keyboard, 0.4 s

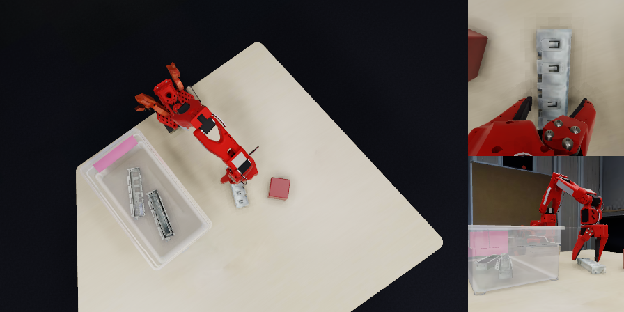R 12 1413 201, 2 100 -2, -97 1 -25, 51. Camera 1436, 0 98 18, 100 0 0

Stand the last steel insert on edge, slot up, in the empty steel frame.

> f1 x39
